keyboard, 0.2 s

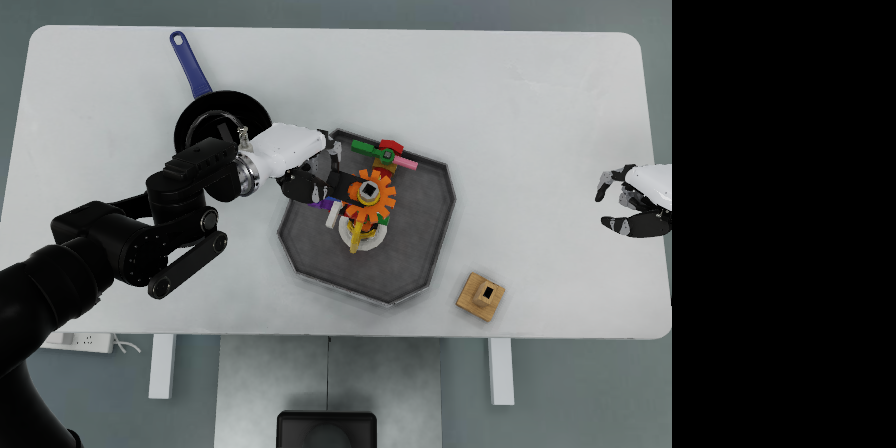R 390 841 233, -70 71 -11, -16 0 99, 24, tips -54 115 196, -56 176 187, -64 128 153, -84 130 144, -104 131 134. L -4 790 259, 72 63 -27, 31 5 95, 21, tips 38 129 191, 45 179 195, 56 131 159, 76 135 150, 96 137 141. Camera 993, 0 97 24, 100 0 0

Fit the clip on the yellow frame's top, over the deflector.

R> z3 L> d3 s1 x21
